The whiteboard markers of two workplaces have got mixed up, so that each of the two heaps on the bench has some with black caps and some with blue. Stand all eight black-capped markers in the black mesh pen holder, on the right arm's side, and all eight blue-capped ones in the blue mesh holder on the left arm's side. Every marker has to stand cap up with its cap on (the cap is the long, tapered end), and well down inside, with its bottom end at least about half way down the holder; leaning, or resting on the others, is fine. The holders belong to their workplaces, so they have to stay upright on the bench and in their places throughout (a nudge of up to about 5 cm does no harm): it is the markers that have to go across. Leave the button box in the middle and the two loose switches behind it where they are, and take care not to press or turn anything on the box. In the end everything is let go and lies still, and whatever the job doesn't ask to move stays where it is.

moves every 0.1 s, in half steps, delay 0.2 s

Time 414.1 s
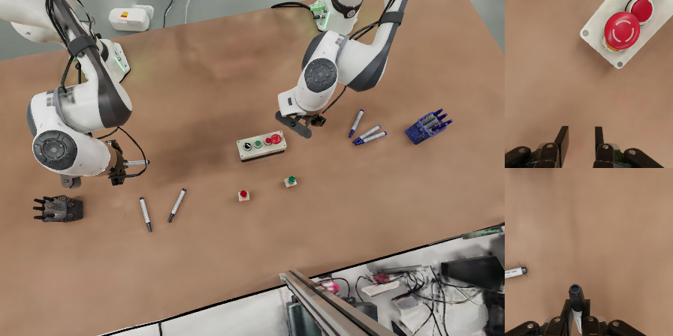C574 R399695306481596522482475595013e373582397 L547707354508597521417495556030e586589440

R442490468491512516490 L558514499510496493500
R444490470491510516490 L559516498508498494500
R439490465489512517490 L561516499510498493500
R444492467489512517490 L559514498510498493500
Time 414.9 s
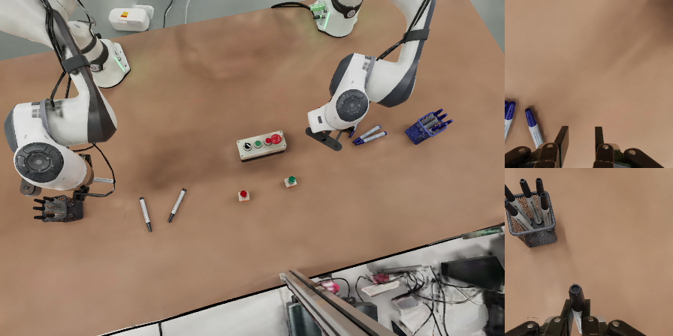C574 R374691292462592513504487599013e376584394 L574714353516593533414497551030e591594434

R445492468486512515490 L557516498510498493500
R444492470488510513490e500504489 L552514497508498494500
R467494483493504507490 L532510497
R474496487493504507490 L525506499504500496500
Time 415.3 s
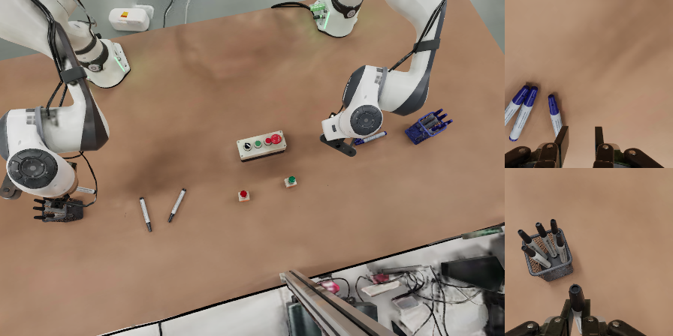C574 R362690286453588509513497599013e378585392 L587717353520590540412498548030e593597431

R477496487493504507490 L523506499504500496500
R470496486493504507490 L527510498504498496500
R474498487495504506490 L523510499503500497500
R481498491496504504490 L516506501503500497500
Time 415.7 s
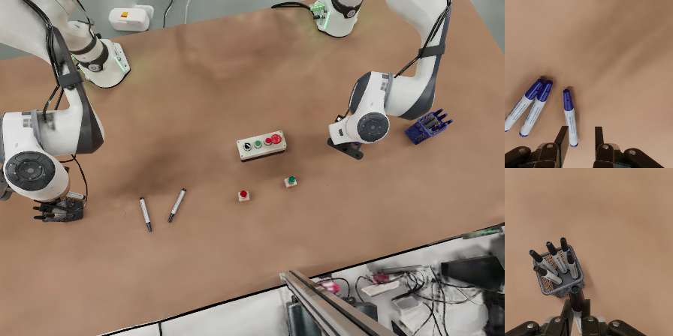C574 R356689283449586506516503599013e378586391 L593719353521588542412499547030e594599429

R486498492496504504490 L511504500
R484498491 L514504499504500498500
R484496491497502503490 L514504499
R483496492496502504490 L511504500503500497500
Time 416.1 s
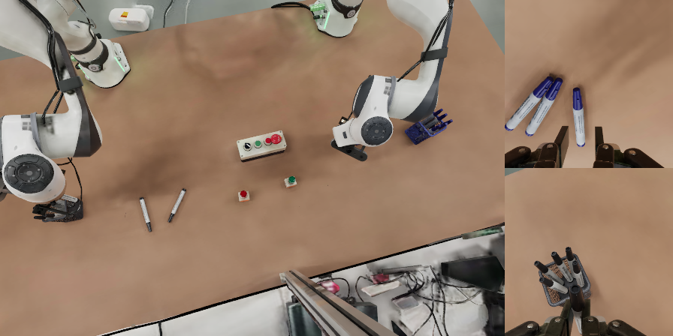C574 R353689281446584505519506598013e379587391 L597720353522587543412499547030e595600427

R488498492 L508504500
R494500497
hold
hold
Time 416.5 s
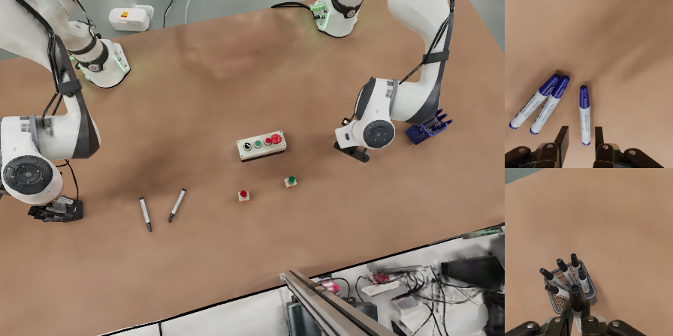C574 R350689280444583504519508598013e380587390 L599721353523586545412500547030e595602427

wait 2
R480502504502500515490 L503514506
R462504506504500531490 L506526511
R455510507506500541490 L509536517
R459508506506500538490 L510536515
R473524502505500521490 L509530514
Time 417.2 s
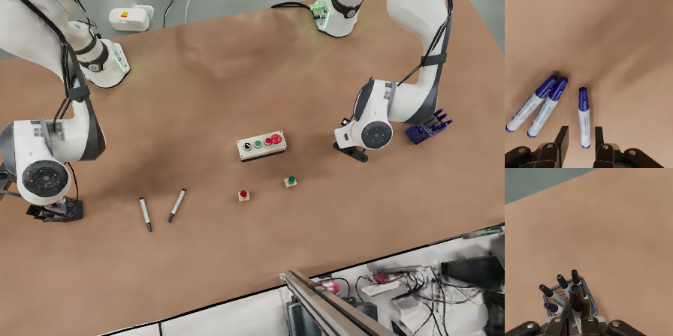C574 R344689281433574506518509598013e384590389 L600725354524586545412500547030e596602426

R490544499 L508528512
R500558497 L506524511
R499554499 L507520510
R501546499 L504514507
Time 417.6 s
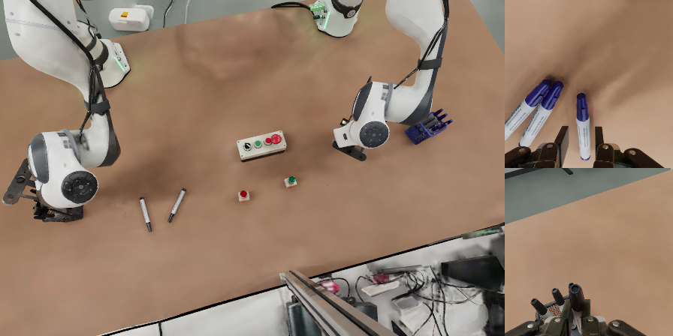C574 R340696281424564507516508598013e391597386 L602731357524586545412500547030e596603426

R501534499 L503512506
R501518499 L502508504
R500516500 L504508504
R500518500 L504510504
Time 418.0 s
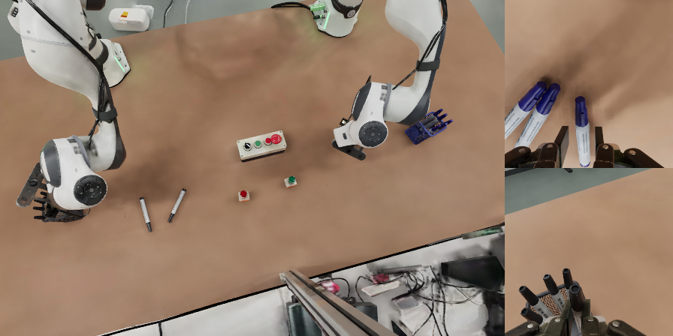C574 R340704281424564507516508598013e394601383 L602734359524586545412500547030e597603426

R499522499 L503512506
R500520497 L502512504
R501516499 L503508503
R501514499 L504508504
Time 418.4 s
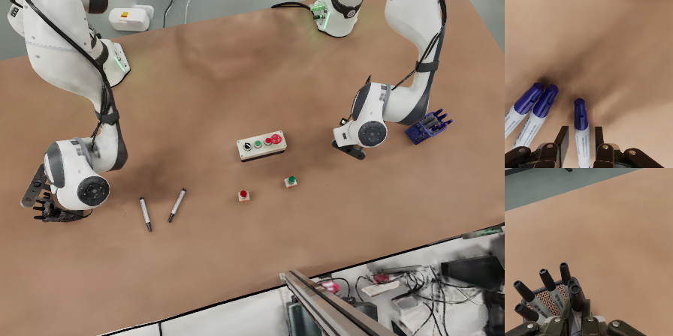C574 R340707281424564507516508598013e394603382 L603735360524586545412500547030e597603425

R500512497499500499514 L504508504500498500470
R500512497499500499511 L503506503500498500470
R500508500500502500511 L500502500500500500472
R500504500 L499500499500500500482
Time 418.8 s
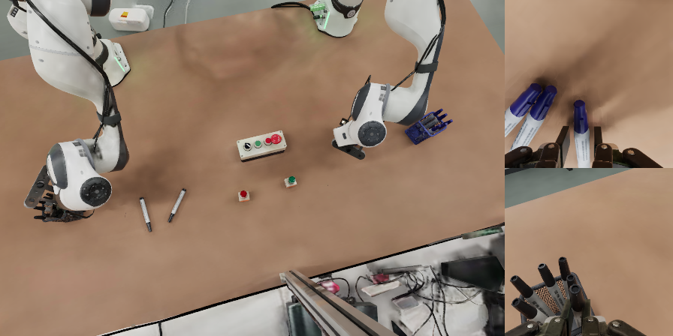C574 R340709281424565507516509598017e395604382 L604737361524586545411500546023e597603425

R500502500 L499500501500500500485
L500502500500500500485
L500502500500500500485
hold
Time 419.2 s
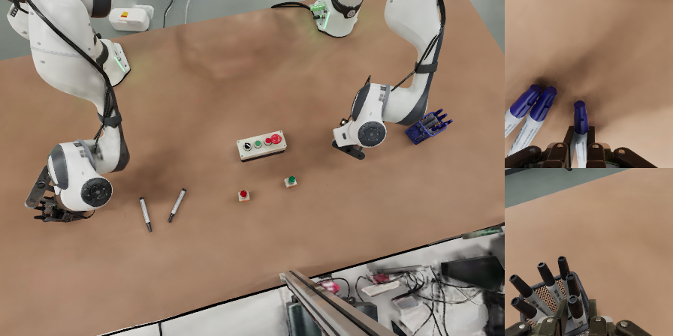C574 R340710281424564507517509598025e395604382 L604737361524586545411500546015e597603426

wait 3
R527476498503498497500 L503462500497496497490
R554450495504496496500 L506422500494490495490
R566456496514492488500 L516416504488482486490
R557486498522488485500 L523446508485476481490
R544512491523488481500 L527482509484474479490
R548508490522488482500 L527480503481474479490
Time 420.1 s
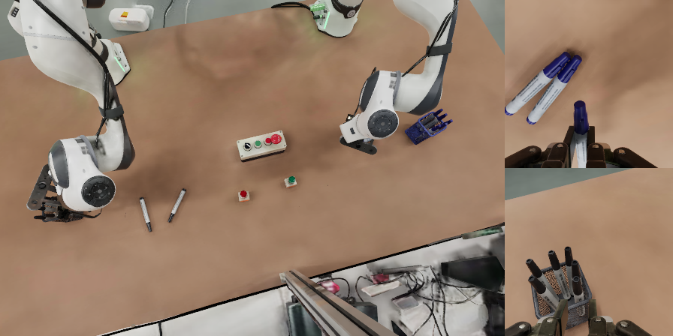C574 R351703281428568508512501599025e393601383 L606724360525587542407509536015e597596431

R553502492522486479500 L528464502481474479490
R553506492521484481500 L527466506481474479490
R549510491519484479500 L528474505481472482490
R548510493519484479500 L531474505480474484490
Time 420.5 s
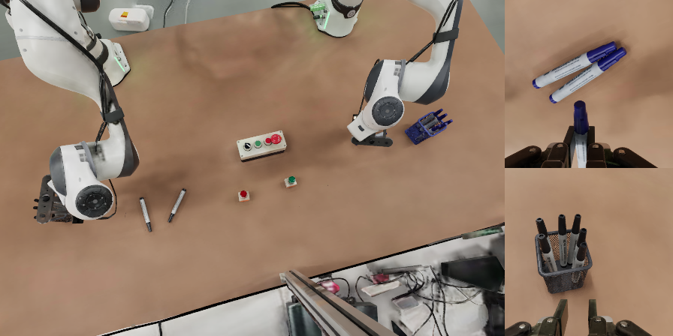C574 R361705279437576513500483599025e390601379 L612719360531588536405527514015e596591436

R551508492519484479500 L531470505480474484490
R549508491519484479500 L527472506478474482490
R549510491518484478500 L526474505480474484490
R549510491516482480500 L530474503478472485490
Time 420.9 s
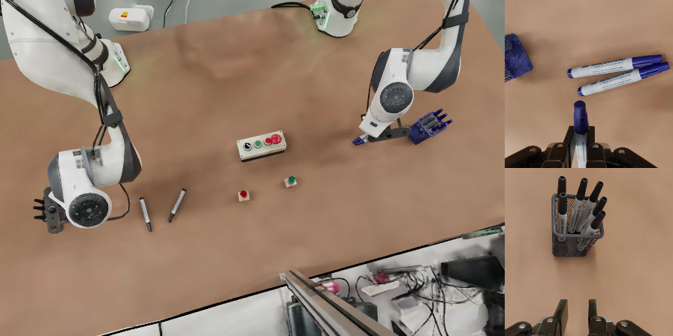C574 R372707277447583517484471594025e388602376 L619714360535589529409539489015e597587442

R549510491515482478500 L533472503478472485490
R552510491515482478500 L531474505478474485490
R549512491515480478500 L527474506477474487490
R549512491513480480500 L528474505477474487490
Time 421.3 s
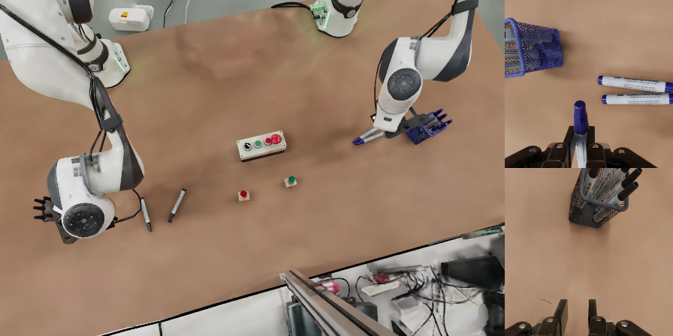C574 R383709276459589521466464587025e386604372 L625708360539589523418545464015e597584447

R551512492512482478500 L533472506476474488490
R549512491510482477500 L531474505476472488490
R548510490510480477500 L530476503476472488490
R549512491510480477500 L530476503476474488490
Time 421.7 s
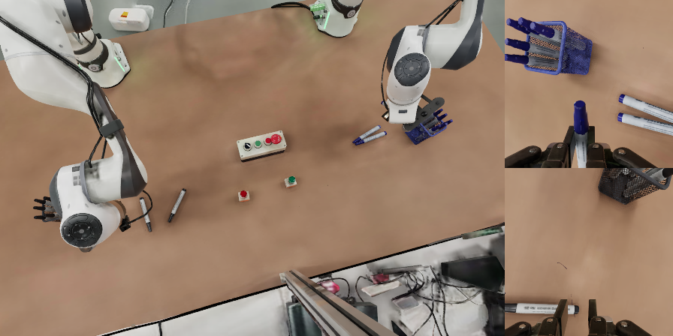C574 R394712274470592525448463577025e384607368 L632703361543589516433544440015e598580452

R552512491509480476500 L530476503474474490490
R549514491508480477500 L531474507474474492490
R548512490506480476500 L533474506474474492490
R551512492506480476500 L530474503473474491490
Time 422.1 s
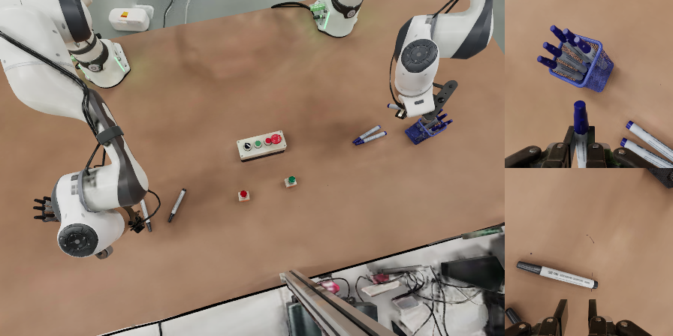C574 R405714273483595528431469565025e382611364 L639698361548587509451535420015e600578457

R549514491506480476500 L530476503473474491490
R548514493505478477500 L531476505473476494490
R528510493502488486500 L520486505486486498490
R524508495502490489500 L517490505486488498490
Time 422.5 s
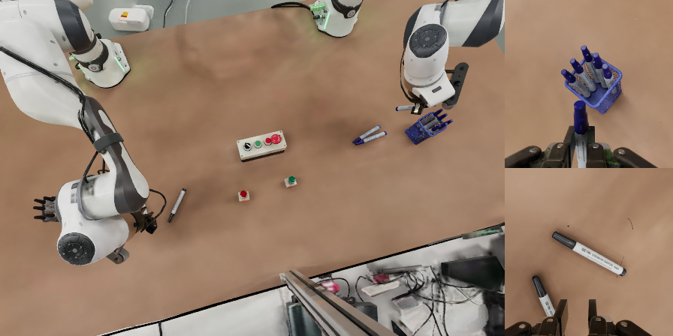C574 R416717271496595530417480551025e381615360 L645693361552586502470520407015e602576463

R528506496502488486500 L516488501484484496490
R532510495502488486500 L523484502483486495490
R517508497500494492500 L513490504490492499490
R511506497500494494500 L509494503492494500490
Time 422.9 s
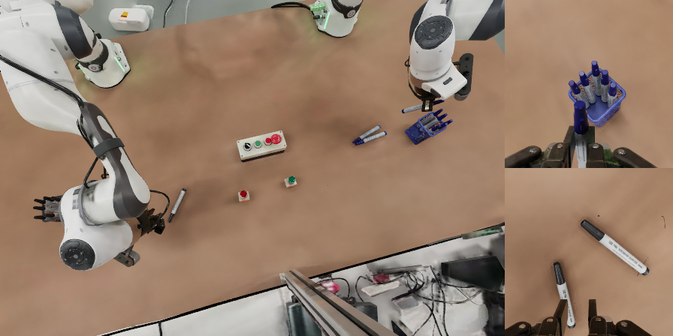C574 R422719271504595532411489543025e380619357 L649690361554584498481509402015e603575466

R513504498498494493500 L509496503492492500490
R515508498500494492500 L513492504490492499490
R514508497500494492500 L510492504491492497490
R513508495500494494500 L509494503491494497490
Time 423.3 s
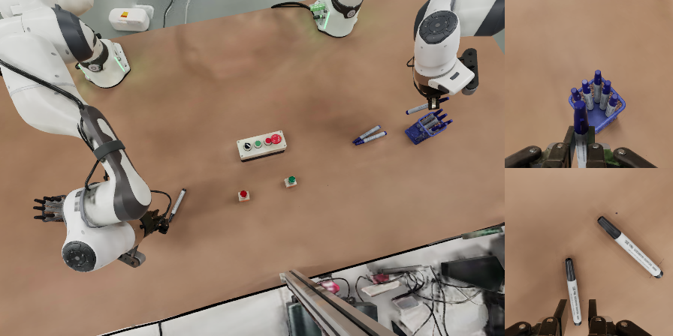C574 R426720270507594532408494539025e379620356 L652689361554584495487503401015e603574467

R514508497500494494500 L510494501493494499490
R513506498500496494500 L510494504493494499490
R504504498 L506496503
hold
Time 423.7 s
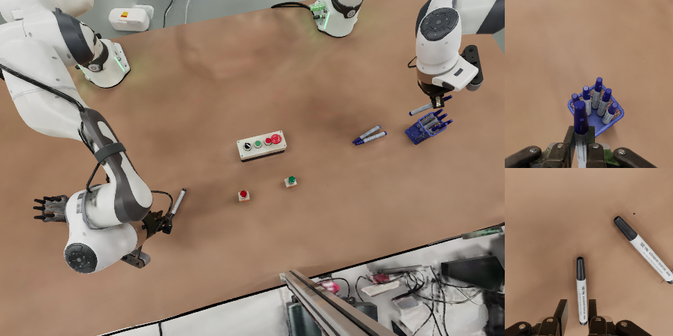C574 R429721270511594533406499535025e379622355 L654688361555583493492497400015e604574468

hold
hold
hold
hold
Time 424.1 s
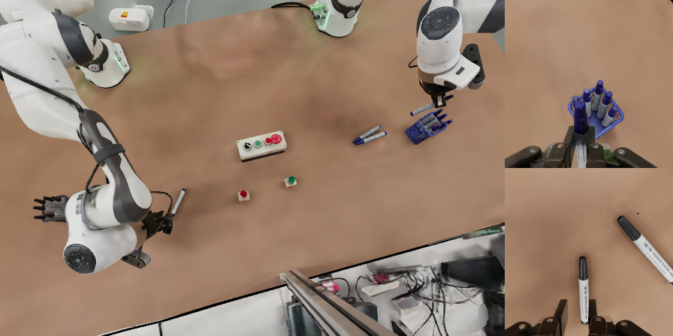C574 R429721270512594533406500534025e379622355 L654688361556583493493496400015e604574469

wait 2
R500508503 L510500501498500487490
R500514506 L520500499498500473490
R502520507 L523504499497500465490
R502518507 L521506495497500465490
R502516507 L525504496496500466490
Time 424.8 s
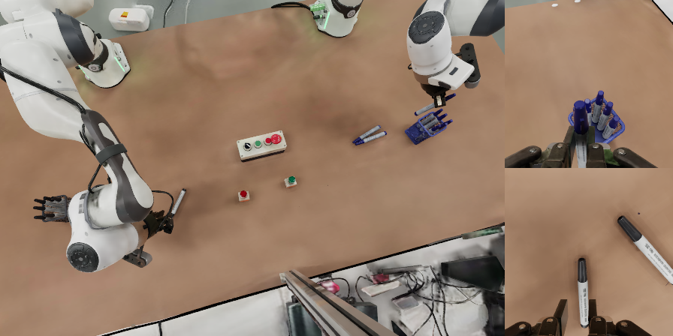C574 R429723270511594533406499535025e379622355 L657687362565575492492496400015e603574467

R502516507 L525504496496500466490
R504516507 L524504498497500465490
R504516507 L523504496497500465490
R506522508 L513526495496500480490
